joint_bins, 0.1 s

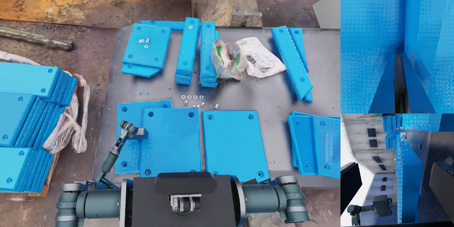R joints -99 95 -39 -60 -76 124 -152, 41 -161 90, 100 3 -4, -4 1 -100, 66. L joints -89 -93 123 -106 -8 104 -33, 361 222 65, -5 -18 -98, -3 -98 18, 0. Camera 27 42 1396, 36 -2 -93, -3 -100 1

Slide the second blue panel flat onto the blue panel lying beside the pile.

128 128 128 128 128 128 128 209 127 131 130 128 125 126 126 0
